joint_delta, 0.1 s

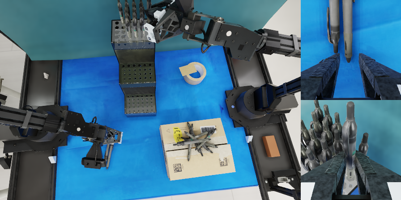R joints -14 -7 -1 -53 43 57, 229 -21 407, 71 62 -34, 66 -75 -1, 8. L joints -15 1 44 -3 44 89, -74 201 33, -3 0 -100, 20 98 0, 22. Camera -146 18 779, 29 -3 -96, -11 -99 0

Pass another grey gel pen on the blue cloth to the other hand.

R500500500500500500492 L507503502501498504501
